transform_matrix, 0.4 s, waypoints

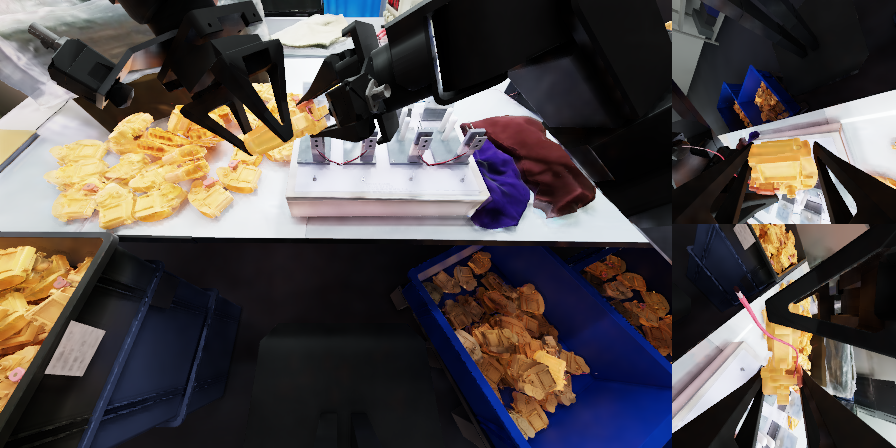R 466 55 773, 17 84 -52, 45 40 80, 34. L 420 105 779, -36 -45 -81, 33 75 -57, 66. Base. Camera 219 27 935, 50 0 -86, 0 -100 0
right matrix: -0.874 0.454 0.173 0.466 0.374 0.401 0.836 0.055 0.310 0.796 -0.520 0.773; gripper: 0.034
left matrix: -0.870 0.334 -0.364 0.420 0.478 0.753 -0.452 0.105 0.123 -0.567 -0.815 0.779; gripper: 0.066
base: 0.000 0.000 0.000

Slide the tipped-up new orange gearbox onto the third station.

right matrix: -0.873 0.456 0.172 0.466 0.374 0.400 0.837 0.055 0.312 0.795 -0.520 0.773; gripper: 0.015
left gripper: 0.048
